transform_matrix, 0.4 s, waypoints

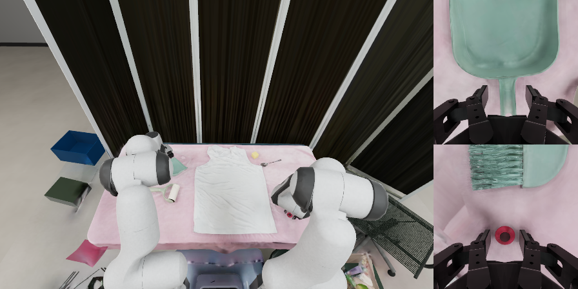R 357 -384 18, 0 0 -100, -68 -73 0, 40. L 600 384 42, 0 0 -100, -71 -70 0, 52. Camera -129 33 1085, 69 1 -73, 3 -100 1
right matrix: 0.731 -0.682 0.005 0.357 -0.682 -0.731 0.000 -0.384 0.004 -0.003 -1.000 0.018; gripper: 0.040
left matrix: 0.699 -0.715 -0.002 0.600 -0.715 -0.699 0.005 0.384 -0.005 -0.002 -1.000 0.042; gripper: 0.052

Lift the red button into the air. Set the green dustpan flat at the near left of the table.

right matrix: 0.732 -0.681 -0.001 0.356 -0.681 -0.732 0.001 -0.386 -0.001 0.000 -1.000 0.017; gripper: 0.028
left gripper: 0.000
